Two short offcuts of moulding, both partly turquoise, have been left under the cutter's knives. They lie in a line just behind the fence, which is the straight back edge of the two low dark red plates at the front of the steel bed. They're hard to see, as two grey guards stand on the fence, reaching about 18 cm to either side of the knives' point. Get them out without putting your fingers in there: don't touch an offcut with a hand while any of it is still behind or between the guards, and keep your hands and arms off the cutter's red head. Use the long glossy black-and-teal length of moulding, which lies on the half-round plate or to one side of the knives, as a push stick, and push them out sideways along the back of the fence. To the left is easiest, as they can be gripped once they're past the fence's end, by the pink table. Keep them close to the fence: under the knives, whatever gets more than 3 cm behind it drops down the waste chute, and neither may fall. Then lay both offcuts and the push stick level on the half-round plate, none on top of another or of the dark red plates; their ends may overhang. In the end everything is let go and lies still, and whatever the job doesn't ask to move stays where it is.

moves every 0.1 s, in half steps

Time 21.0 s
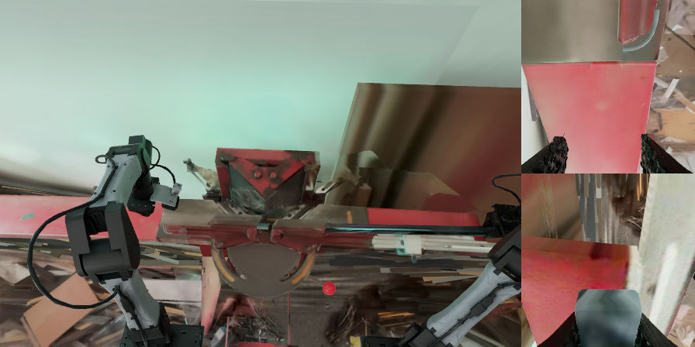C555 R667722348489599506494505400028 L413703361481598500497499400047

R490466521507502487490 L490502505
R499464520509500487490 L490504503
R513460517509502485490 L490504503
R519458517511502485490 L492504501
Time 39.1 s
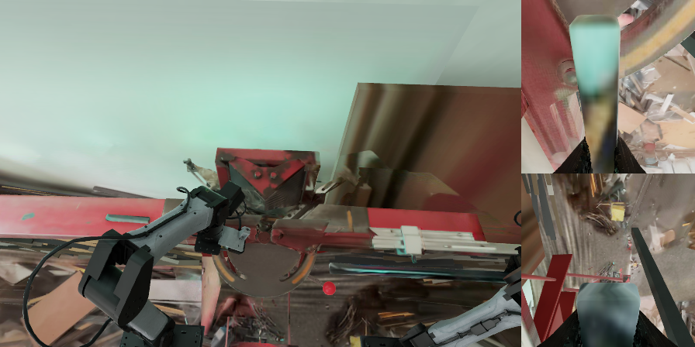C555 R666716312488599495494494400028 L460710334479598504488501401015

R499482492503494492490 L633506476498482498490
R499482492504496494490 L634506474496482498490
R497482492504496494490 L634508470494484498490
R497480492504496494490 L630508470492486499490
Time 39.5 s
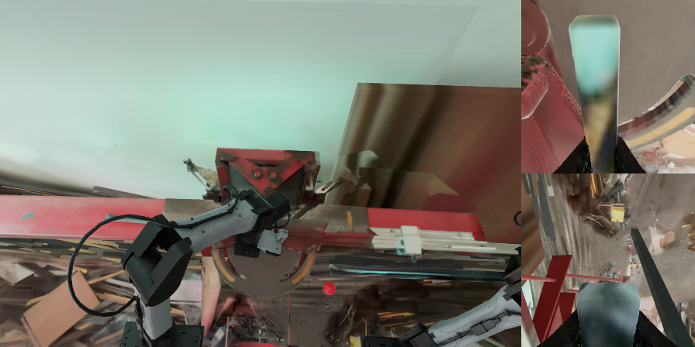C555 R667716312488599495495494400028 L488713333479598507490505401015

R497480492504496494490 L622508471490486499490
R497480492504496494490 L614506469490488501490
R497480492504496494490 L582512472488488501490
R497480492504496494490 L554518472488490503490
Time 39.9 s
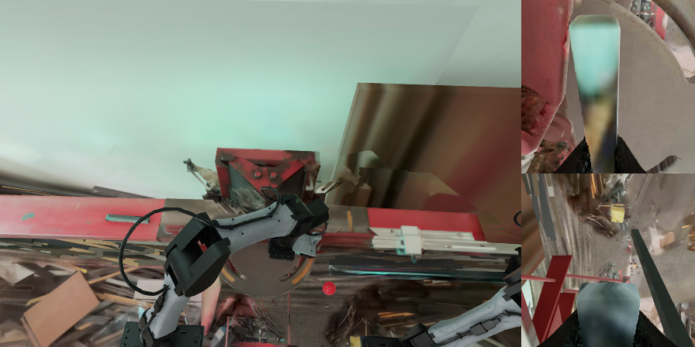C555 R667716312489599495495495400028 L508715332482598507492506401015

R498482494502496494490 L518526473486492505490
R500490496 L502530478488492505490
L493534482490494503490
R498506498 L493536484490496501490
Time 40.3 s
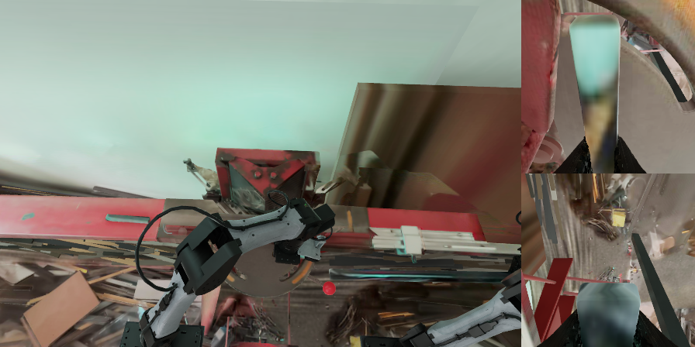C555 R667713311492600496496496400028 L512719331479598505494504400015

R498506500 L493538486492496501490
R498506500 L493540486490498501490
R500504500 L493536486492498501490
R500504500 L493530486492498501490
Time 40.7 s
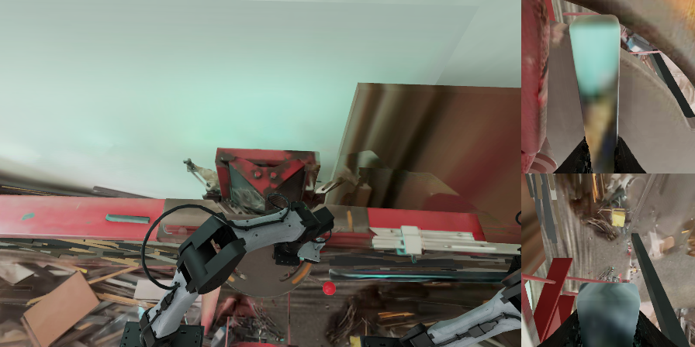C555 R667713311492600496496496400028 L512723331479598505494504400015

R500504500 L493522486492498501490
R500504500 L493516486492498501490
R500504500 L491514487492498501490
R500504500 L489512487492498501490
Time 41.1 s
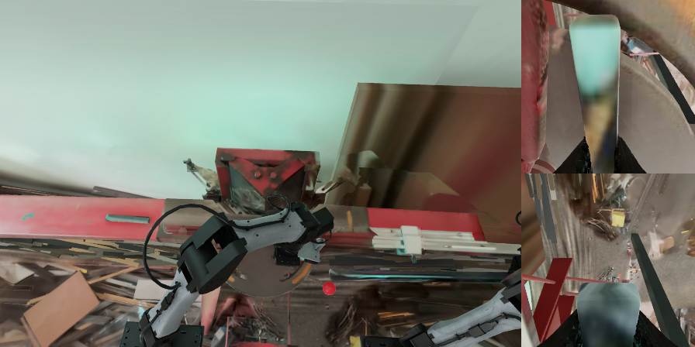C555 R667713311492600496496496400028 L512724331480598505495504400015

R498504500 L489514487492498501490
R498504500 L489512485490498501490
R498504500 L489512485490498501490
R498504500 L489510485492498501490
R498504500 L491510485492498501490
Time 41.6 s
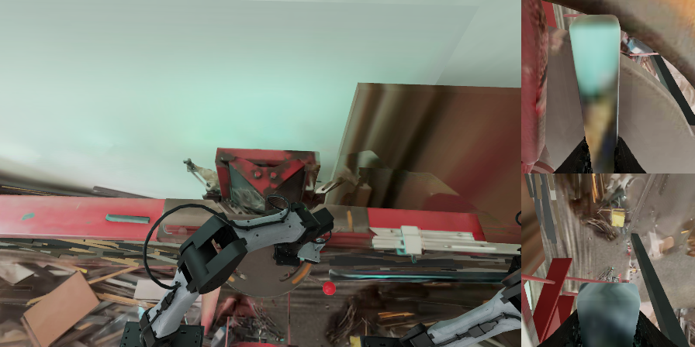C555 R667713311492600496496496400028 L512724331480598505495504400015

L489510485490498501490
L489510485492498501490
L491510485492498501490
L491510485490498501490
L489510487490498501490
L491510487492498501490
L491508485492498501490
L491510485492498501490
L491510485490498501490
L491510485490498501490
L491510485492498501490
L491510485492498501490
L491510485492498501534
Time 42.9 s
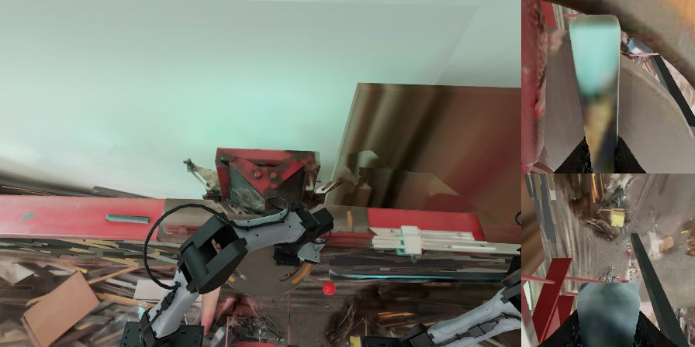C555 R666714311492600496496496400028 L512725331480598505495504400019

L489508487490498501534
L489508487490498501525
L491508487492500501500
L491506487492500503500
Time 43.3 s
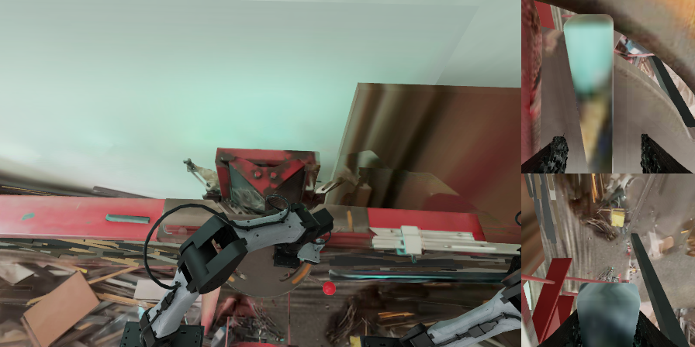C555 R666714311492600496496496400028 L512725330480598504495503400047

L491506487492500503500
R482502501 L491484489494500502500
R462504505 L491460489494500500500
R424504508500498502490 L487426489494500502500
R399494518 L487394491494500500500
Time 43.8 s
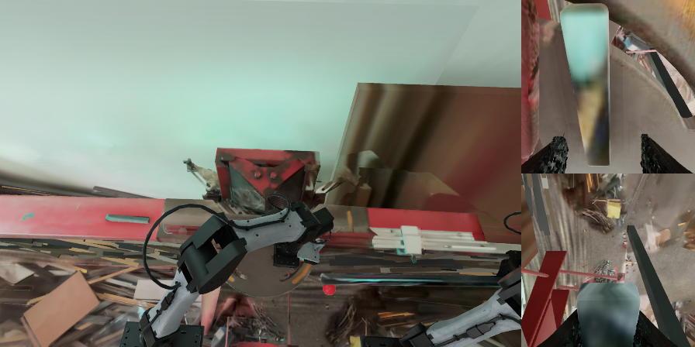C555 R658717310488599493499493400028 L512722330478598503495502400047

R377490523506498496490 L453388493
R372492526506500494490 L411394493
R370498526506502496490 L365416492494500502500
R370504526506504496490 L337440498492502507500
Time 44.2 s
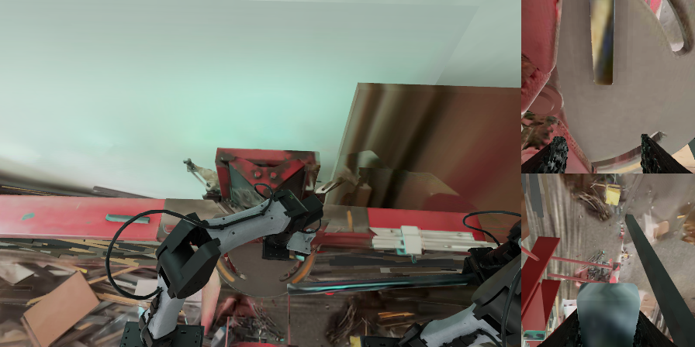C555 R635717311490599492505492400028 L501710331480598503498503400047

R368506526506506498490 L332460501493504509500
R366506526508508499490 L338468500494508506500
R364504528508508501490 L340468502498510504500
R362506528508510501490 L344466508502512504500
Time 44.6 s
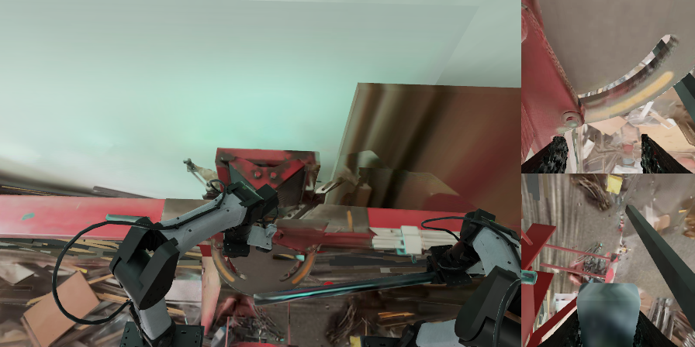C555 R615718313493599491511492401028 L478707331477597498501498400047

R358506529508512503490 L346466511504514502500
R356508527506514506490 L349470513504516504500
R354508527507516508490 L347476517504516504500
R352508529507518510490 L347478521502518506500
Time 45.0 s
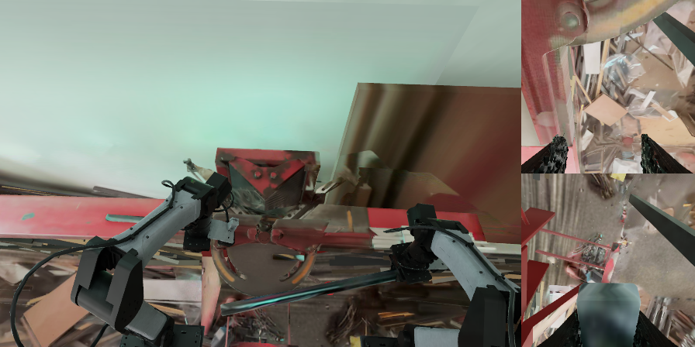C555 R589720315496600491517492402028 L450703334476597498503499400048

R350508529507520510490 L350482533502518506500
R350508527507520512490 L355484541502520506500
R368512526503520512490 L362488554502522506500
R386514531503520512490 L367488568502522506500
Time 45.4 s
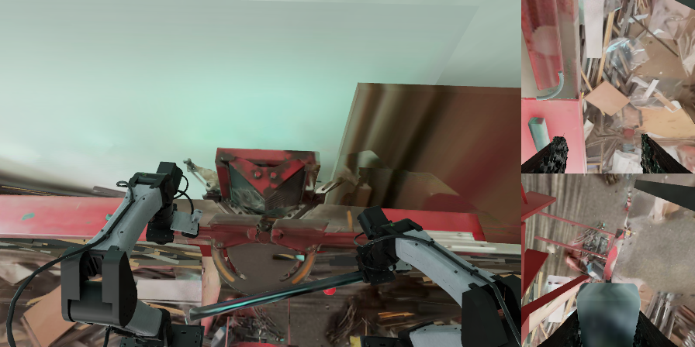C555 R569723315497600491518491402028 L426702339475597498503498400048

R418516536505520512490 L370490586503522508500
R441518539509518513490 L373492596505520508500
R458522535509514513490 L380496589505520508500
R466530529507510514490 L386496583505518508500
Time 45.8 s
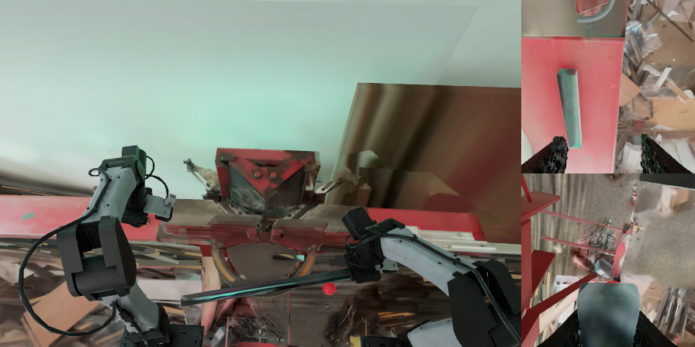C555 R564726318497600493512493401028 L409703352473596499501499400048

R471530518503506512490 L410506563503516508500
R475528510501504510490 L429514547502514506500
R479522512503504508490 L452522532500512506500
R483522509503504508490 L460526527500508506500
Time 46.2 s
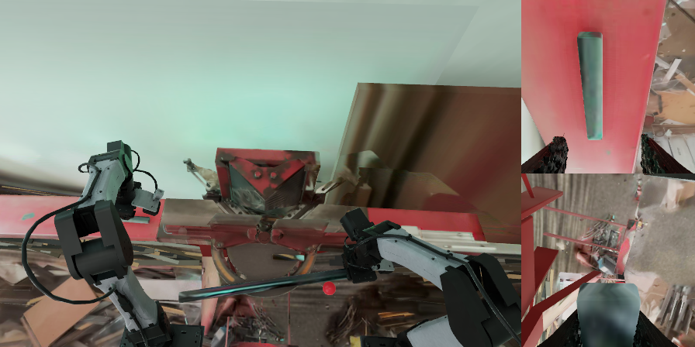C555 R562730319494600494512495401028 L397707360472596500496498400048

R484518507500504506490 L468518522502506506500
R486514507 L471510518504506506500
R488510507 L475498514504504506500
R488508507 L479494510504504506500
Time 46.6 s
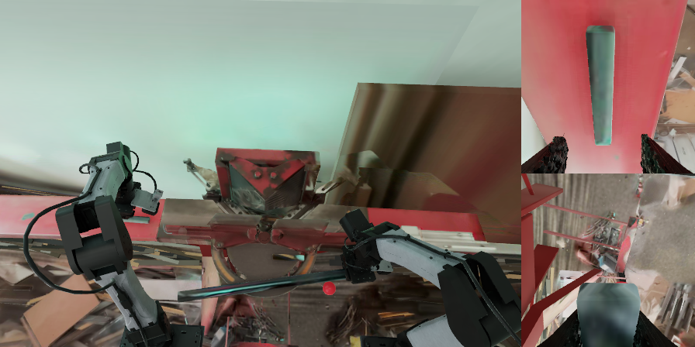C555 R561731319492600494512495401028 L395710362472596501495500400048

R488508507 L482494505
R490506507 L484494503
R490506507 L484496501
R490506507 L484496499
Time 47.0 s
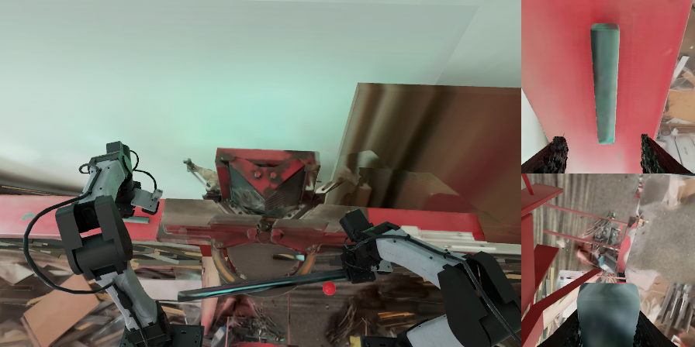C555 R561731319492600494512495401028 L395710363471596502494500400048

R490506507 L486496499
R490508507 L486496497
R490506507 L486496497
R492504507 L486496497
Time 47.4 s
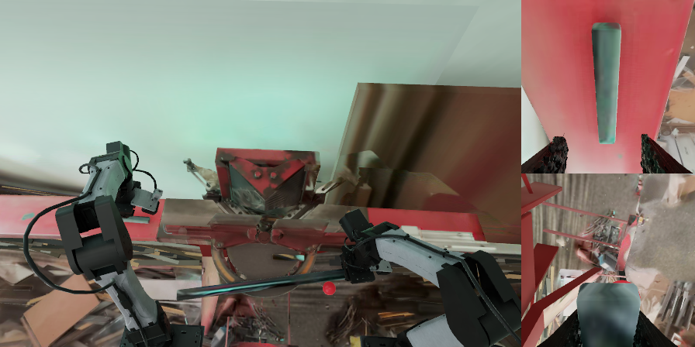C555 R561731319491599493511494401028 L395710363471596502494501400048

R492504507 L486496497
R494504506 L486496497
R494504506 L486496497
R494504506 L488496497
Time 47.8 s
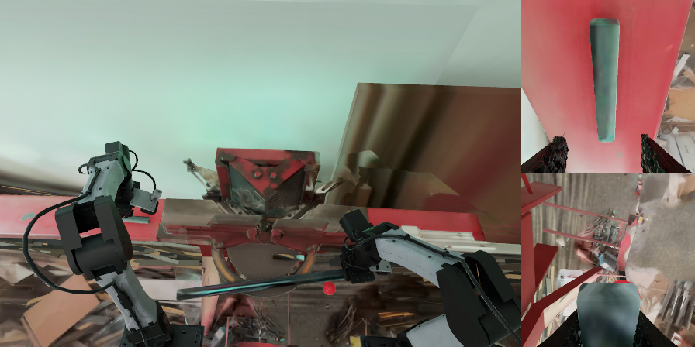C555 R561731319491599493511494401028 L394710363471596502494500400048

R494504506 L490496499
R494504506 L496496500
R494504506
R496502506
